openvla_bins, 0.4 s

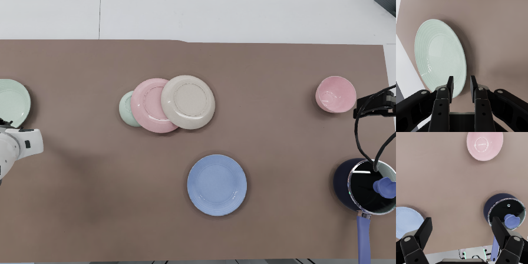R 374 -31 447, 1 14 99, 99 15 -4, 88. L -586 -15 679, -50 -27 82, 58 60 55, 28. Camera 755, 2 -17 -99

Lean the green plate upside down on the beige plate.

128 128 128 128 128 128 255 127 128 129 129 127 129 81
